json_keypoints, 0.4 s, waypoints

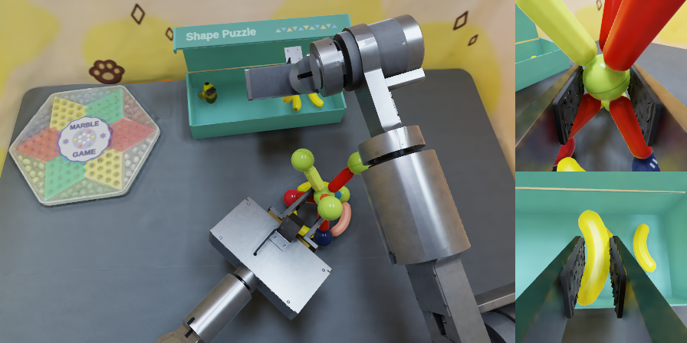R 719 -96 91, 57 4 -82, 12 -99 3, 17. L 489 -141 86, 73 -66 -19, -67 -74 -1, 33. Camera 285 -43 647, 41 1 -91, 1 -100 -1
{"right": {"points": [650.1, -101.4, 189.6, 716.4, -77.7, 90.7, 721.0, -114.4, 91.9]}, "left": {"points": [402.0, -62.3, 108.9, 471.5, -161.0, 85.7, 507.3, -121.6, 86.1]}}

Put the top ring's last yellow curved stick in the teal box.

{"right": {"points": [667.9, -88.5, 130.1, 735.3, -63.4, 33.5, 739.7, -82.9, 33.6]}, "left": {"points": [403.3, -57.5, 107.6, 475.7, -153.2, 84.4, 506.6, -118.7, 85.0]}}
